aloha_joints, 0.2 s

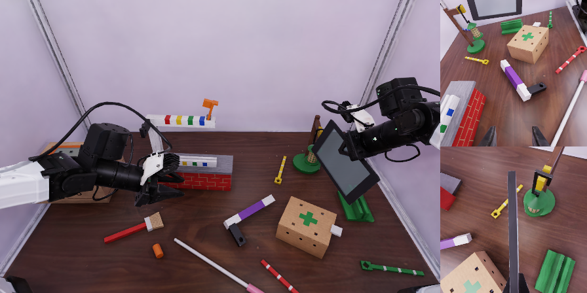R joints 7 77 73 -49 -11 -10, 348 -330 233, 57 25 -78, 36 -93 -4, 4. L joints -39 76 52 -12 33 38, 237 91 213, 19 -85 -49, -96 -7 -25, 33. Camera -158 -20 663, 77 2 -64, 2 -100 -1
[-0.685, 1.318, 0.912, -0.210, 0.569, 0.657, 0.36, 0.116, 1.348, 1.281, -0.859, -0.188, -0.180, 0.04]

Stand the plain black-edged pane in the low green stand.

[-0.685, 1.318, 0.912, -0.210, 0.569, 0.657, 0.36, 0.040, 1.405, 1.269, -0.913, -0.104, -0.111, 0.00]
